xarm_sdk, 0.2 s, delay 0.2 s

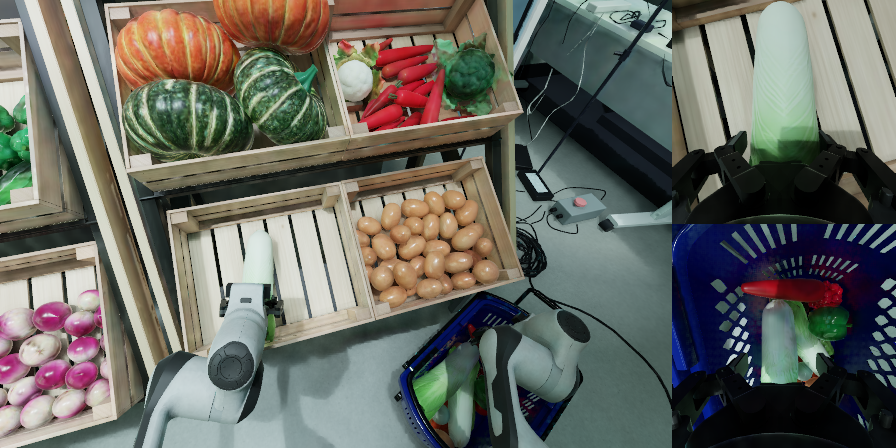R 709 -292 314, 4 13 -99, -54 -83 -13, 85. L 579 353 488, 59 34 -73, 37 -92 -12, 85. Camera 322 66 1246, 59 18 -79, 33 -94 3
right.set_servo_cartesian([709.1, -291.6, 314.1, -172.5, 2.2, -32.8])
right.set_gripper_position(848)
left.set_servo_cartesian([579.1, 352.7, 487.8, -170.3, -42.0, 15.5])
left.set_gripper_position(849)

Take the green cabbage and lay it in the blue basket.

right.set_servo_cartesian([686.7, -282.6, 378.4, -169.2, 3.3, -30.8])
left.set_servo_cartesian([588.2, 354.8, 487.4, -171.4, -41.9, 15.9])
left.set_gripper_position(314)
